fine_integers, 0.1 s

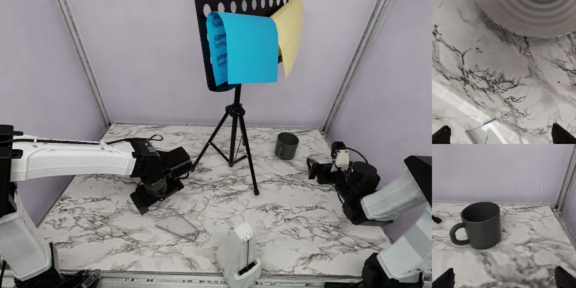R 388 -388 116, 98 10 -15, 10 -99 -1, 94. L 236 173 82, 34 13 -93, 63 -77 12, 94. Camera -161 -4 633, 77 0 -64, 2 -100 2
38756,-38752,11620,-23226,-1026,-20006,9360,23618,17285,8164,-28877,-10656,-5787,9360

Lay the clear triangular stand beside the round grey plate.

38757,-38752,11624,-23225,-1027,-20008,9360,20416,15474,7345,-28193,-12032,-3137,9360
